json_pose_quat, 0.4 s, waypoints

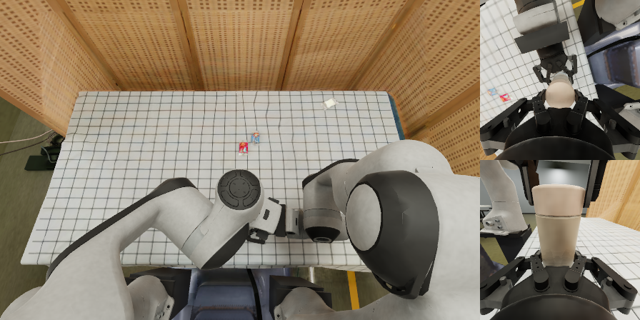R 258 -33 64, 2 97 -26, 100 -2 1, 60. L 258 -40 169, 0 -1 -100, -96 29 0, 60. Camera 167 -49 854, 36 3 -93, 7 -100 -1
{"right": {"position": [0.258, -0.033, 0.064], "rotation": [0.425, -0.565, -0.556, -0.437], "gripper": 0.060}, "left": {"position": [0.258, -0.040, 0.169], "rotation": [0.001, 0.596, -0.803, 0.003], "gripper": 0.060}}

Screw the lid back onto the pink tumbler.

{"right": {"position": [0.259, -0.033, 0.063], "rotation": [0.423, -0.566, -0.556, -0.437], "gripper": 0.020}, "left": {"rotation": [0.000, 0.524, -0.851, 0.002], "gripper": 0.020}}
